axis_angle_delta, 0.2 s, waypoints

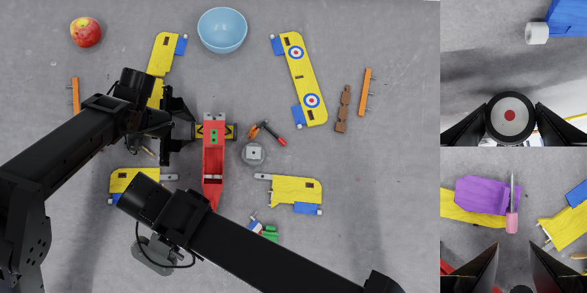R 248 86 71, 21 18 -96, 51 82 26, 29. L 435 58 24, 13 -64 -76, 98 -2 18, 44. Camera 145 -8 766, 32 0 -95, 1 -100 0

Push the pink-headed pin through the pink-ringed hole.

right position: -0.6 0.0 -0.2; rotation: -0.09 0.97 0.24 1.5; gripper: 2.8
left position: 0.0 0.0 0.0; rotation: 0.90 -0.32 0.28 0.1; gripper: 3.2
